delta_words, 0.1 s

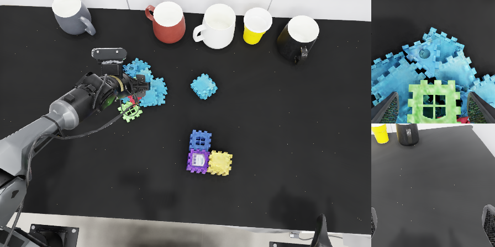R 302 597 -24, 19 44 88, 97 2 -22, 100. L -148 763 338, 14 87 48, 99 -13 -7, 66. Camera 798, 0 96 28, 100 0 0

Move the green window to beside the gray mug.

R tipaway 0 L right 1 down 4 near 1 tipaway 0 open 1
